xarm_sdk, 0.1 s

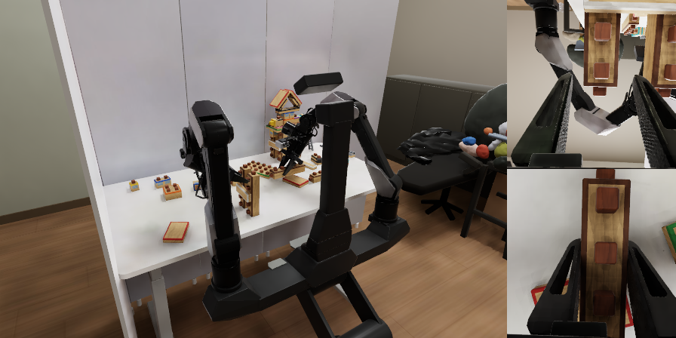R 347 -99 62, 0 60 -80, 100 0 0, 31. L 200 172 156, -5 -86 -51, 100 -5 -2, 51. Camera -638 602 613, 79 -45 -41, -49 -87 0
right.set_servo_cartesian([346.8, -99.0, 62.4, 179.8, -37.2, 90.0])
right.set_gripper_position(272)
left.set_servo_cartesian([200.4, 171.7, 156.4, -178.2, 59.3, 88.7])
left.set_gripper_position(439)

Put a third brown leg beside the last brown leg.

right.set_servo_cartesian([352.4, -128.7, 67.8, 179.1, -37.7, 89.1])
right.set_gripper_position(0)
left.set_gripper_position(446)
